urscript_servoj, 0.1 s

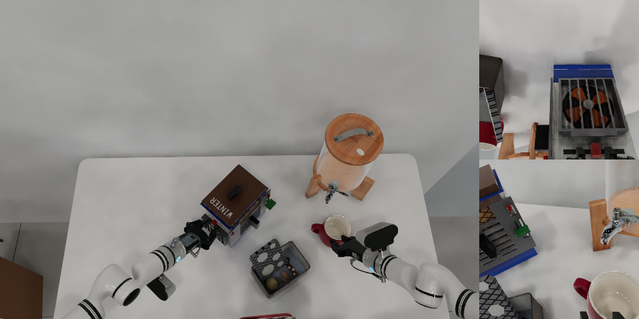R joints 18 54 -150 -106 26 11 64, 359 -250 126, 53 34 -78, 31 -93 -19, 31. L joints -23 -74 135 100 -61 -17 183, 412 112 172, 56 -58 -59, 72 70 -1, 27. Camera 55 46 1328, 44 -2 -90, -7 -100 -1
servoj([0.3124, 0.9426, -2.6108, -1.8563, 0.4582, 0.2001, 1.1130]) # right
rq_move(128) # right
servoj([-0.4039, -1.2895, 2.3573, 1.7440, -1.0728, -0.2931, 3.1902]) # left
rq_move(145) # left

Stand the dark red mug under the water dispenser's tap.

servoj([0.3719, 0.9995, -2.6373, -1.7900, 0.4735, 0.1986, 1.1135]) # right
rq_move(123) # right
servoj([-0.3825, -1.2212, 2.3594, 1.7948, -1.1046, -0.2691, 3.1976]) # left
rq_move(144) # left
